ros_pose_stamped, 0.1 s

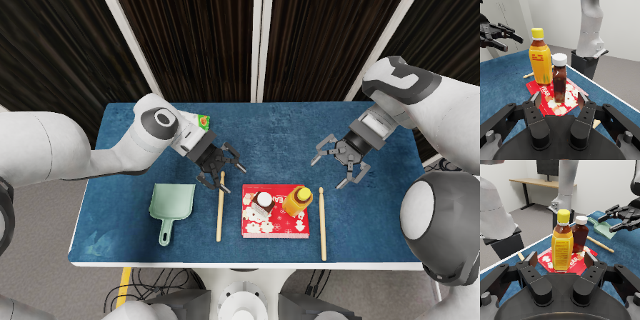R 424 -220 175, -61 64 -46, 70 71 6, 84. L 414 37 145, -48 -74 -48, -82 57 -6, 66. Camera 167 -2 874, 39 3 -92, 3 -100 -2
right_pose: {position: {x: 0.4241, y: -0.2198, z: 0.1754}, orientation: {x: -0.307, y: -0.798, z: -0.219, w: 0.470}}
right_gripper: {position: 0.0838}
left_pose: {position: {x: 0.4145, y: 0.0367, z: 0.1448}, orientation: {x: 0.385, y: -0.769, z: 0.260, w: 0.440}}
left_gripper: {position: 0.0657}

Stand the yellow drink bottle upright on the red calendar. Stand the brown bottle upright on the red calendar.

right_pose: {position: {x: 0.4250, y: -0.2190, z: 0.1780}, orientation: {x: -0.318, y: -0.794, z: -0.214, w: 0.473}}
right_gripper: {position: 0.0843}
left_pose: {position: {x: 0.4136, y: 0.0350, z: 0.1500}, orientation: {x: 0.382, y: -0.765, z: 0.259, w: 0.450}}
left_gripper: {position: 0.0659}
